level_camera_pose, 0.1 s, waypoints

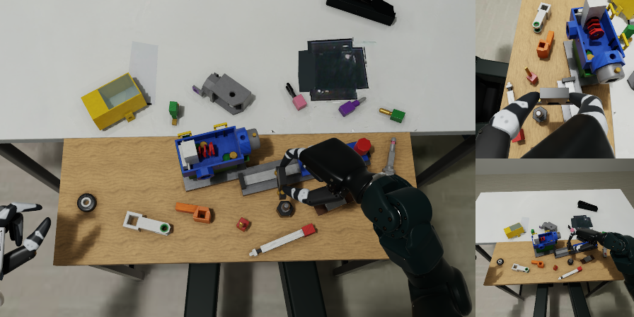R 82 850 226, -70 72 -5, -8 -1 100, 31, tips 8 70 188, 24 121 186, 7 87 132, -14 98 127, -34 112 121. L -310 789 149, 83 0 56, -46 -55 70, 16, tips 11 105 180, 1 132 194, 15 94 146, 37 102 140, 57 114 131. Camera 1017, 0 96 29, 100 0 0
R521713306430572495492499600031t500500500i500500500m500500500r500500500l500500500 L423697287583500556454445570016t500500500i500500500m500500500r500500500l500500500

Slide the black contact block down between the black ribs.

R510706314430571492487497599000 L423697287583501555454445570020t500501499i500498500
